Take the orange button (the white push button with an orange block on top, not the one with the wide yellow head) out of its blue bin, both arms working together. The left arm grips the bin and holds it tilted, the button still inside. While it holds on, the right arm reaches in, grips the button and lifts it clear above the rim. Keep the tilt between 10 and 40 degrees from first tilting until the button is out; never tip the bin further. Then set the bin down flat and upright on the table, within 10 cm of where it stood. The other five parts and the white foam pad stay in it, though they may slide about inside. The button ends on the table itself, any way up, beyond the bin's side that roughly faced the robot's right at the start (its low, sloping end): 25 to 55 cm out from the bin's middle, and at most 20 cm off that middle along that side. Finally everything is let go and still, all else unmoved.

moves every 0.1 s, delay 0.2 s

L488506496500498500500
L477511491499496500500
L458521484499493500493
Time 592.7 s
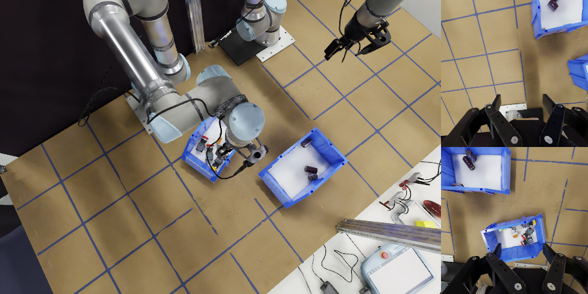C574 R512686302497599510425504435087 L609673386498600507412502452087

L442527478498490499493
L431533474498488499489
L424536472498487499489
L420538471498487499489
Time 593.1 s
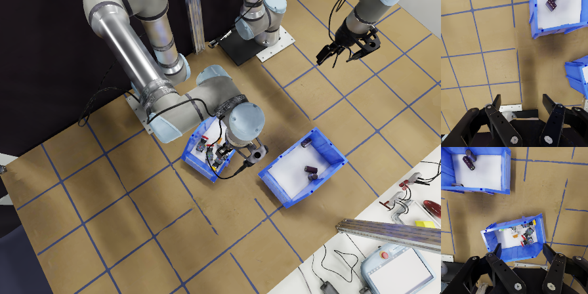C574 R512686302497599510425504435087 L598678382498600506415502447082

L419539471498487499491
L418539471498487499490
L418539471498486499491
L418540470498486499490
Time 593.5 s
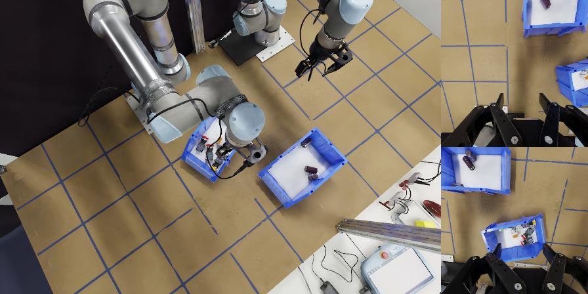C574 R512686302497599510425504435087 L579687375499600505422502438073

L417540470498486499492
L417540470498486499490
L417540470498487499491
L418542471498488499492
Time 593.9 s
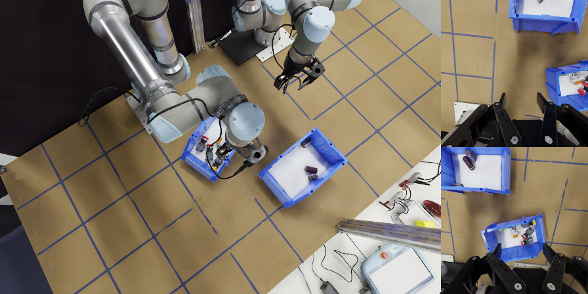C574 R512686302497599510425504435087 L560697367499600503429501429064

L419543471498489500494
L420546472499490500500
L421547472499492500500
L430543475499493500500
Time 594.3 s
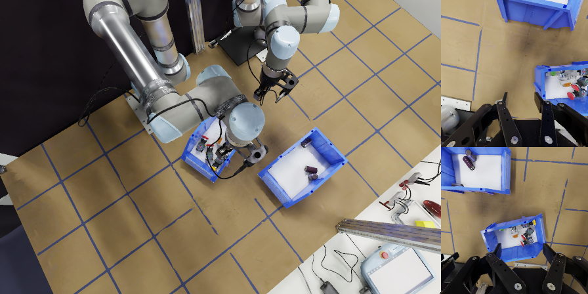C574 R512686302497599510425504435087 L540707360500600501437501422057

L439538477499495500500
L457527484499497500500
L472517490
L485509494
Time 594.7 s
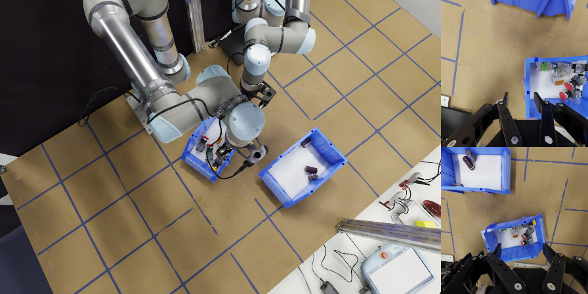C574 R512686302497599510425504435087 L524717355500600501441501419056

L492504496
L496501498
L498500498
hold
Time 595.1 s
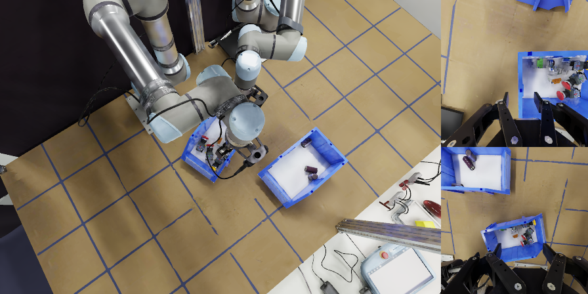C574 R512686302497599510425504435087 L520720354500600501442500419056

hold
hold
L502499501
hold
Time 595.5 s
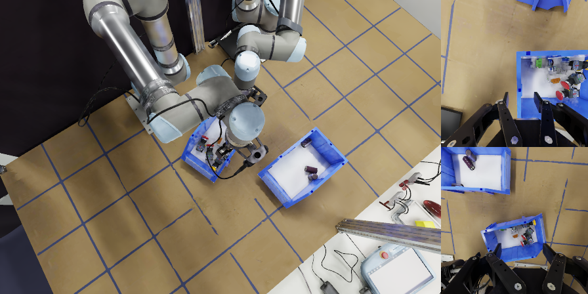C574 R512686302497599510425504435087 L520720353500600500442500419056

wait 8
L499510500
L499520500
L499530500
L498538500
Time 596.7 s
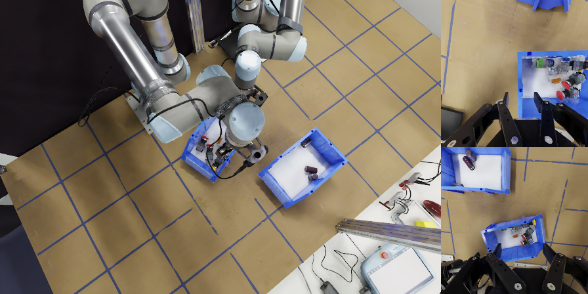C574 R512686302497599510425504435087 L521720354500600500442500419056

L499540501
L499541501
L499532501
L499524500
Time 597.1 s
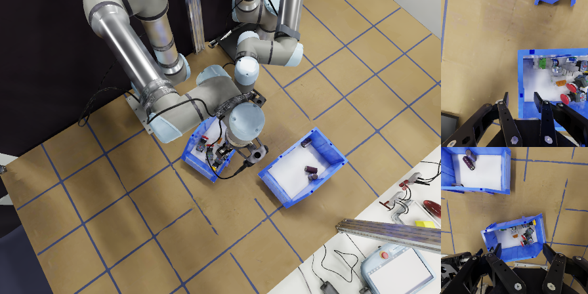C574 R512686302497599510425504435087 L520729354500600500442500419056

L499515500500499500460
L499509500500499500460
L499506500500499500460
L500504500
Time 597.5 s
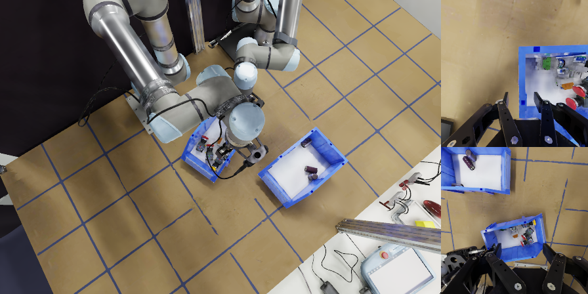C574 R512686302497599510425504435087 L520734354500600500442500419056

L500503499500500500460
L500502499500500500470
L500501500500500500483
L500500500500500500483
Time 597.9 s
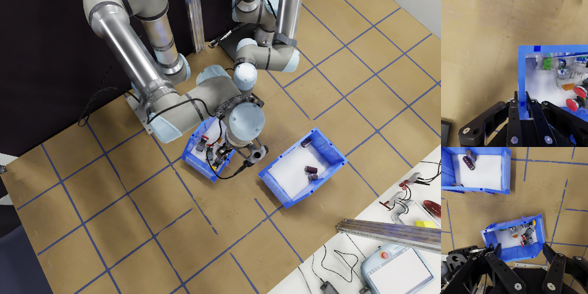C574 R512686302497599510425504435087 L520735354500600500442500418017

L500500500500500500483
R495507499501498499495 L499497499501500499490
R490514498502495497495 L499494498502500498490
R480526496504491494487 L497488495505500496490
R472536495506487492487 L495481493507500495490
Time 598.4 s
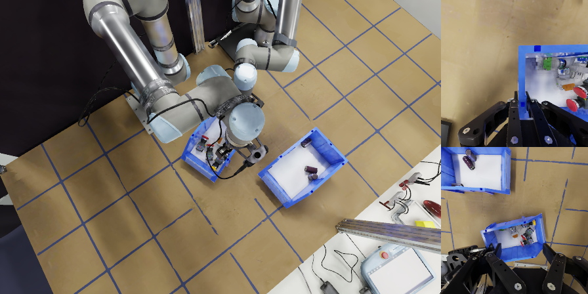C574 R511687302497599511425505434087 L520735354500600501442500418017

R466544494507484490482 L493474489509500493490
R462549494508483489482 L491469487511500492490
R460552494508482489481 L490466485512500492490
R458554493509481488481 L489464483512500491490
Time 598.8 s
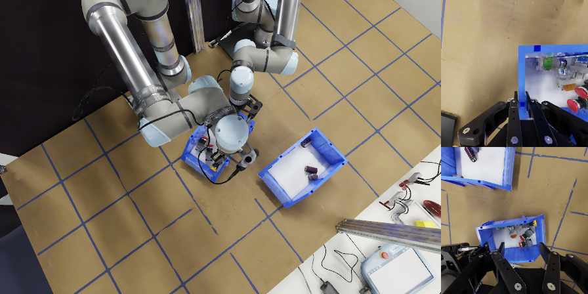C574 R505696301502599516433513427074 L519731352504600507443508419017

R461556500509481488483 L489465483512500491490
R464558506509481488485 L489467484511501492490
R474555520507484490491 L490473486509501493490
R484552531506486491493 L492478489507500495490
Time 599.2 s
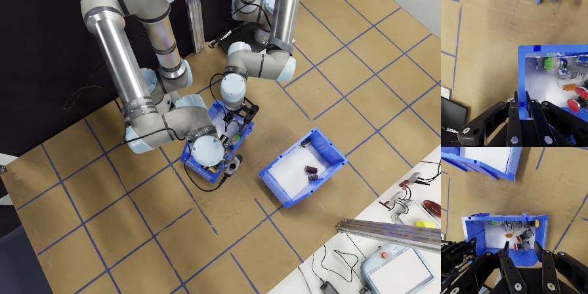C574 R495709300508597524448525419056 L516723348512598517444521420017

R492543535504490494500 L495485492505500496490
R497535534503492495500 L497490495503500498490
R499523525502495497500 L498494497
R500514517501497498500 L499496499
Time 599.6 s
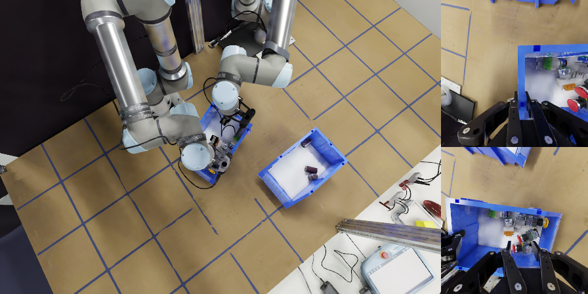C574 R491721307512595530459532415048 L514719346516596523444528422017

R501507510 L500497499
R501503505 L500497500
R501501502 L500498500
L500498500
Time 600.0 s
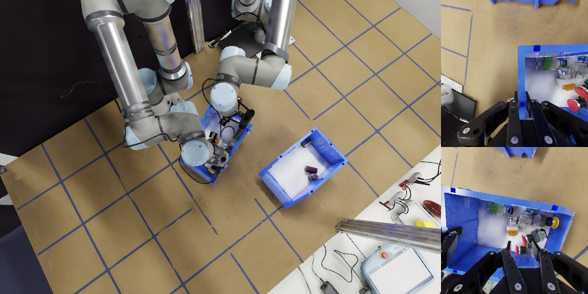C574 R491725311512594531461534414048 L514718345516596524444529422017

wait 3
R505508507
R510516514499500499500
R515524522498501498500
R518531526498501498500
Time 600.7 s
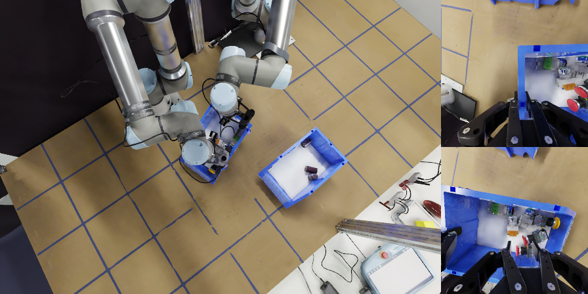C574 R492726312513594531462533414048 L514718345516596524444529422017

R517532525
R514532522
R510530517
R507529513
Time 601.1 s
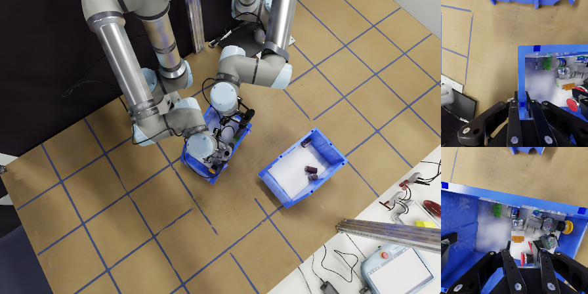C574 R496733317514595529462533414048 L514718345516596523444528422017

R505527510
R504525509
R503519506
R502514504
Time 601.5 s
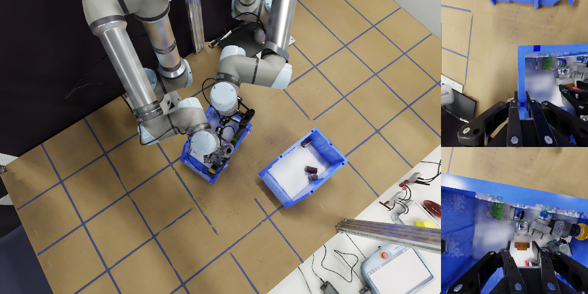C574 R498739321515595529462532413048 L514718345516596523444528422017

R501509503500500500460
R501506502500500500460
R500504501500500500460
R500502501
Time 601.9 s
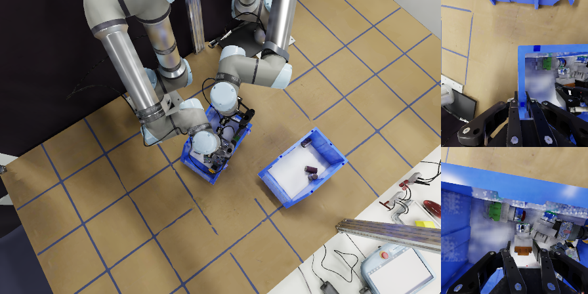C574 R498742322515595529462532413048 L514718345516596523444528422017

R500502500500501500463
R500501500500501500463
R500501500500501500463
hold
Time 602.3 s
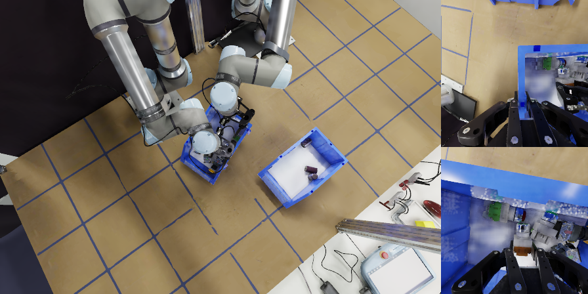C574 R498743322515595529462532413037 L514718345516596523444528422017

hold
R498491498
R497482496
R493469491
R490458485
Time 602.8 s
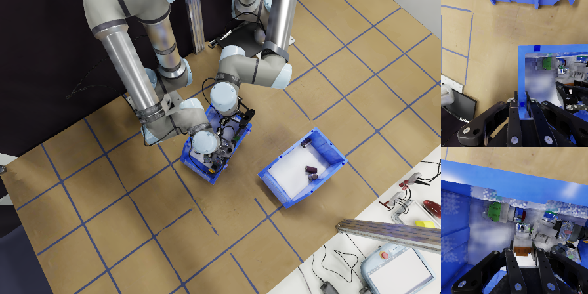C574 R498742322515595529461532414037 L514718345516596523444528422017

R484447476501499501490
R479439469
R480432465501499502490
R483426463501499503490
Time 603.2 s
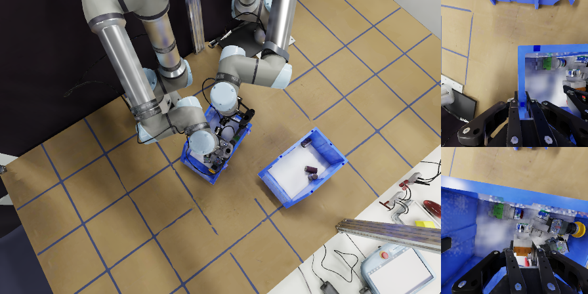C574 R496732318515594529461533414037 L514718345516596523444528422017

R490422465501499503490
R496419466501499503490
R500427472501499503490
R501436476
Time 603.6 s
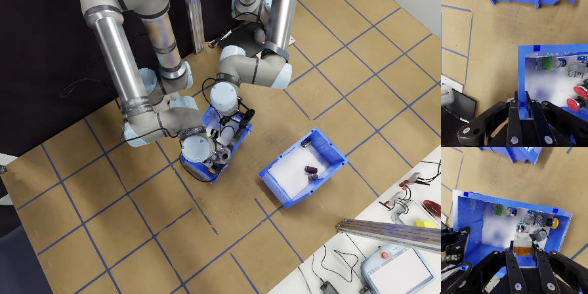C574 R492715309512595530462533414037 L514718346516596523444528422017

R501455484
R500471489
R500484494
R500492497
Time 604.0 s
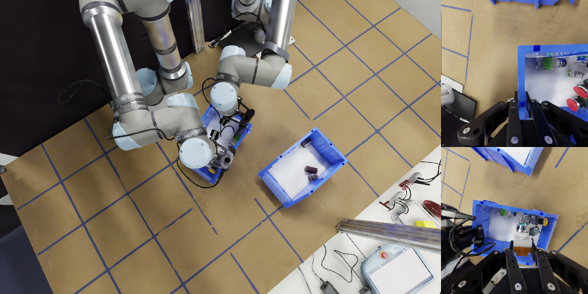C574 R493701304511594531461533414037 L514718346516596523444528422017

R499496498
R499498499
hold
hold
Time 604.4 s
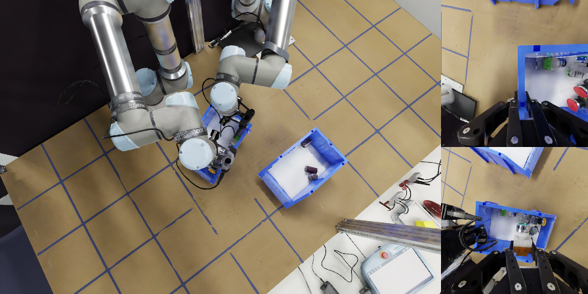C574 R493699303510594531461533414037 L514718345516596523444528422017

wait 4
R496506489497500501490 L501501500
R492512478494500503490 L501502501
R484522460489500505490 L503505502498500501490
R478530446486500507490 L504507505497500502490
R473537436484500508490 L505511507495500503490
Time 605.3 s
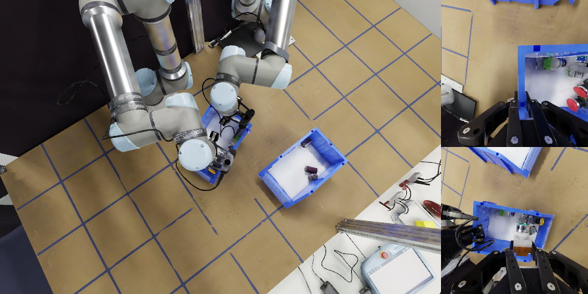C574 R491700300509596528461529413037 L514718345516596523444528422017

R469542431483500508490 L506513509494500504490
R466547432484500507490 L507516511493500505490
R463551434486500506490 L508518512492500506490
R460555438489500505490 L508520512492500506490
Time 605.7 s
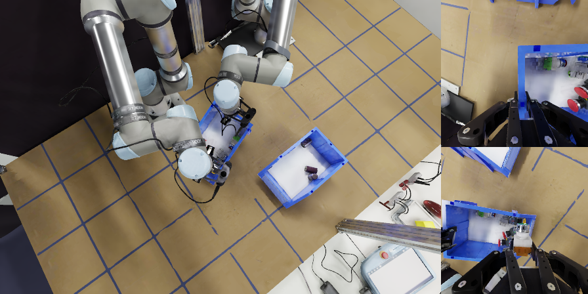C574 R485709284503599515460515410037 L515721347514597519444524421017

R458559442492500504490 L508521512491500506490
R457561445494500503490 L508521512491500506490
R456563448495500502490 L508522512491500506490
R457564450496500502490 L507521511492500506490
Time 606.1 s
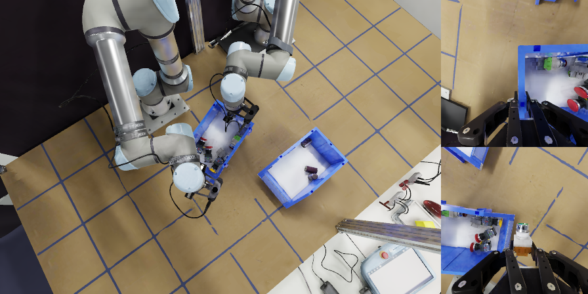C574 R475723269499600506459505409037 L517726349509599512443515419017

R457565452496500502490 L507520511492500506490
R465565462497500501490 L506518509493500505490
R473565471 L505517508494500505490
R483561482 L504513507495501504490
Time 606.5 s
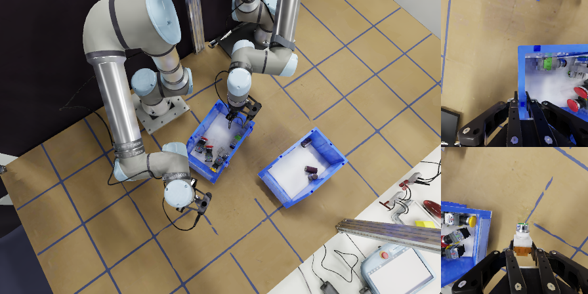C574 R465738257497600503459501409037 L519731352504600506443507418017

R491556490 L503510505496501503490
R495546496 L502506504497501502490
R498537498 L501503503
R499525500 L501502502
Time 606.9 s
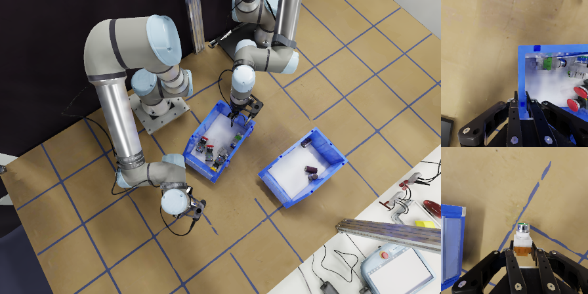C574 R461752253497600502459500409037 L520735353501600501442502418017

R500515500 L500500502
R500508500
R500504500
R500502500
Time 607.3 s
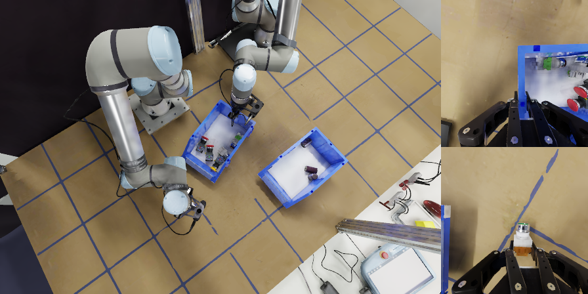C574 R461758253497600502459500409037 L520735353500600500442500419017

hold
hold
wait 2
R500500501500500500520 L500500500500499500531
R500499500500500500520 L500500500500499500531
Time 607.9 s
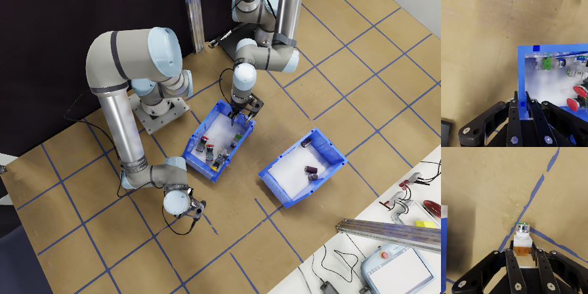C574 R461758253497600502459500409037 L520735354500600500442500419017

R500499500500500500520 L500500500500499500531
R500498500500500500520 L500499500500500500531
R501485500500500500515 L500486499500500500525
R501471500 L500472499500500500509
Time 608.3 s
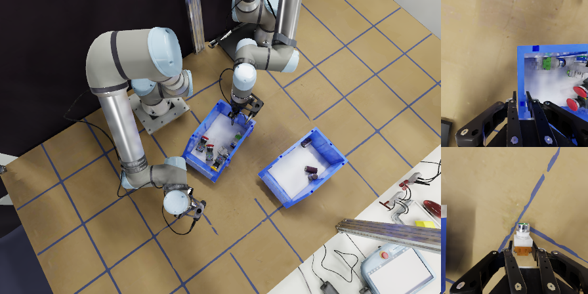C574 R461758253497600502459500409056 L520735354500600500442500418038

R501449499 L500450499
R501432499 L500434499
R501429499 L500430499
R501430499 L500431500
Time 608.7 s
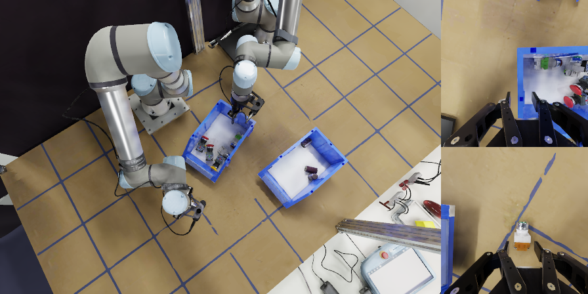C574 R461749253497600502459501409057 L520725354500600501442501418047

R501448500 L500449500
R501465500 L500466500
R501480500 L500481500
R501489500 L500490500
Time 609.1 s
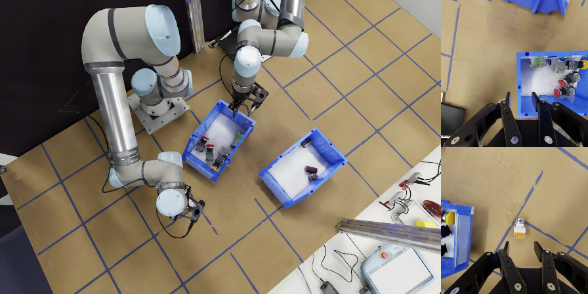C574 R461735253497600502459501409057 L520712354500600501442501418047

R501494500 L500496500
R501497500
L500503500
L500504500
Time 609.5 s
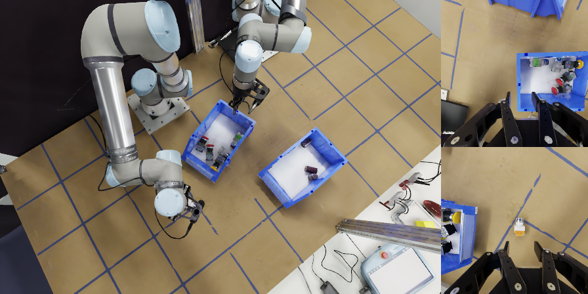C574 R461733253497600502459500409057 L520709354500600501442500418047

L500504500
L500504500
L500503500
L500503500
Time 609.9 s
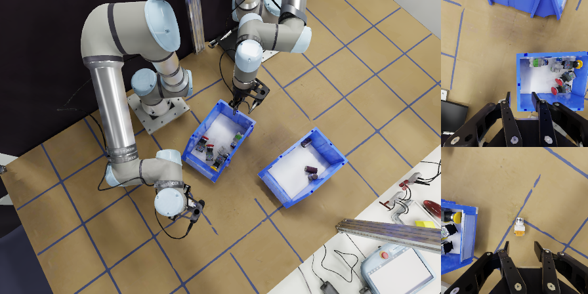C574 R461733253497600502459500409057 L520709353500600500442500418047

hold
hold
hold
hold
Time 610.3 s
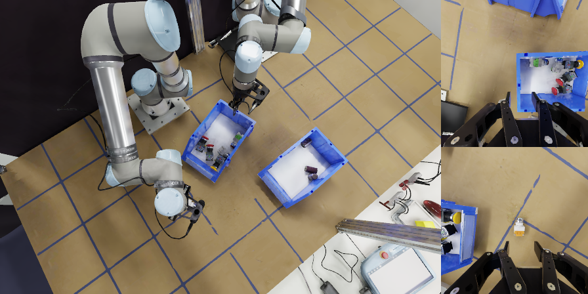C574 R461733253497600501459500409057 L520710354500600500442500418047

hold
hold
hold
hold
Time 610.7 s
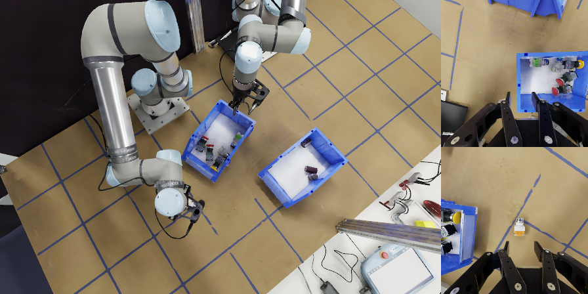C574 R461733253497600502459500409057 L520710354500600500442500418047

hold
hold
hold
hold
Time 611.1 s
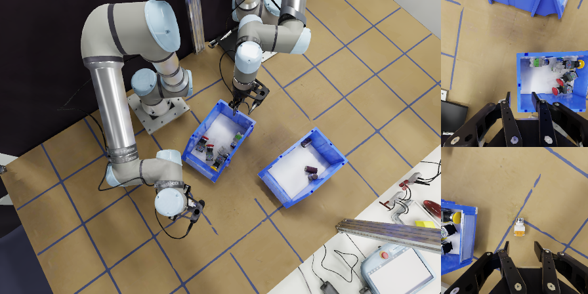C574 R461733253497600502459500409057 L520710354500600501442501418047

hold
hold
hold
hold
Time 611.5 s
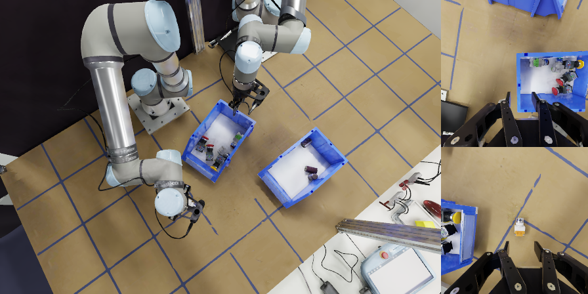C574 R461733253497600502459500409057 L520710354500600501442501418047

hold
hold
hold
hold
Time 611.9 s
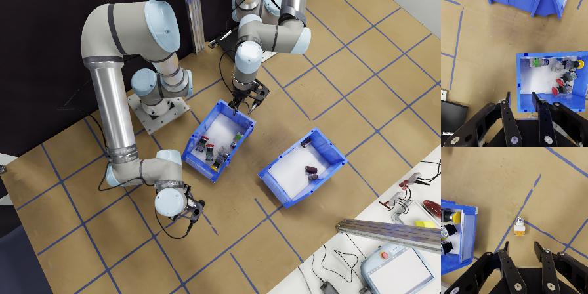C574 R461733253497600502459500409057 L520710354500600501442501418047

done
